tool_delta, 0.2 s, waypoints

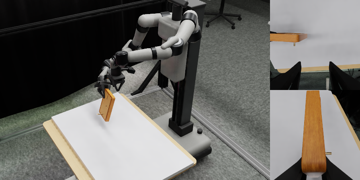R -181 1139 1593, 22 46 -86, -87 -32 -39, 20. L -105 985 1466, -2 100 2, 46 3 -89, 45. Camera 1292, 0 56 83, 100 0 0

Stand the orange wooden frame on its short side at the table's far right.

R494519494507499517480 L503504503498501500501
